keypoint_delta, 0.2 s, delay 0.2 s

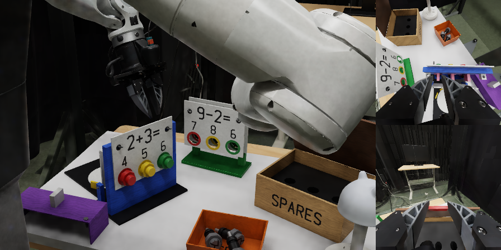R 282 357 884, 63 32 71, 75 1 -66, 40. L -81 409 971, 31 90 -32, -72 0 -69, 19. Camera 611, 0 42 91, 100 0 0

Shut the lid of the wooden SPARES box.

R479517474524522468464521521 L500500500503500502497500496
